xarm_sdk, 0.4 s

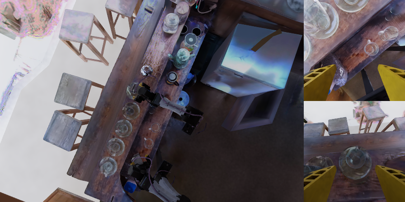R 487 -211 255, 69 6 -72, 8 -100 0, 87. L 208 207 241, 35 -22 -91, -50 -86 1, 94. Camera 321 -142 1590, 3 -5 -100, -85 -52 0
right.set_servo_cartesian([486.8, -211.2, 254.8, -179.9, -43.6, 4.7])
right.set_gripper_position(786)
left.set_servo_cartesian([208.4, 206.9, 241.5, 179.2, -24.2, -30.0])
left.set_gripper_position(844)

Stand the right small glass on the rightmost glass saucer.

right.set_servo_cartesian([486.6, -212.2, 261.5, -180.3, -44.4, 4.9])
right.set_gripper_position(793)
left.set_servo_cartesian([208.3, 206.8, 241.5, 179.2, -24.2, -30.0])
left.set_gripper_position(848)
